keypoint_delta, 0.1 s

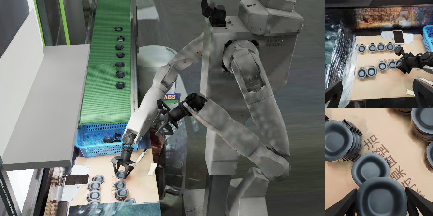R -229 1360 1337, -27 85 -45, -85 2 53, 61. L -24 944 1224, -79 61 -6, -7 1 100, 89. Base. Head -6 61. Camera 1418, 0 56 83, 100 0 0

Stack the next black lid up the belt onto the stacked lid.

R501506480497500502506501494 L500500500500499500500500500 B500500500
